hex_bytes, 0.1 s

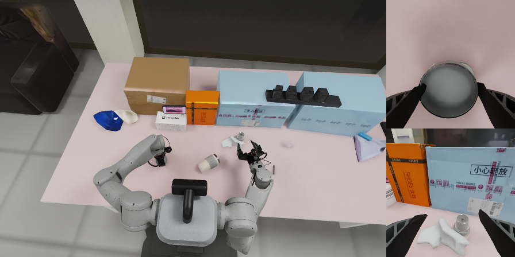R 313 1172 578, -20 25 95, 98 -2 21, 82. L -211 1332 532, 0 100 0, 28 0 -96, 77. Camera 1358, 0 87 50, 100 0 0

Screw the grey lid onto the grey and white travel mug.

8147827C88AD81F7D10008057F775776489E78C8F2
